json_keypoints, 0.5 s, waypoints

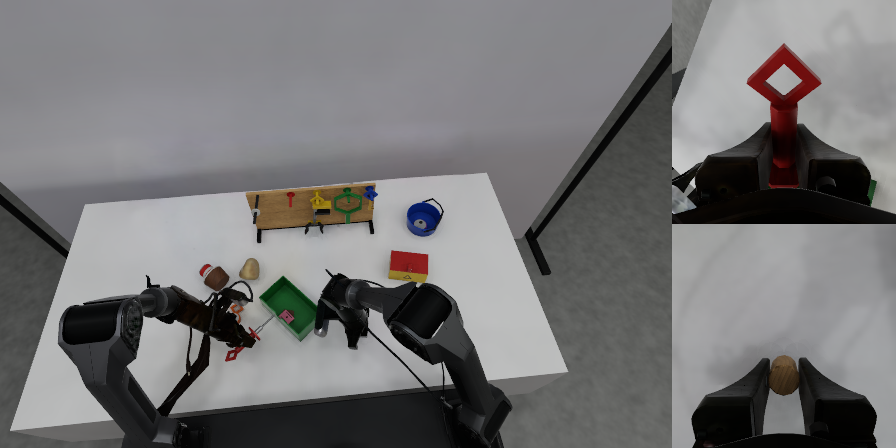R 242 -104 60, -6 -27 -96, -98 21 0, 22. L 234 184 76, -15 -55 -82, 64 58 -51, 16. Camera -89 -33 1042, 56 -3 -83, -8 -100 -2
{"right": {"points": [249.0, -72.0, 175.4, 263.0, -108.7, 60.1, 221.7, -99.9, 60.0]}, "left": {"points": [251.9, 250.7, 174.5, 245.3, 194.6, 67.1, 222.5, 173.9, 85.3]}}

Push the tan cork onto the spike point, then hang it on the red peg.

{"right": {"points": [251.8, -71.1, 183.2, 259.2, -105.0, 67.4, 230.8, -99.0, 67.4]}, "left": {"points": [251.9, 250.7, 174.5, 240.3, 190.1, 71.1, 227.5, 178.5, 81.3]}}
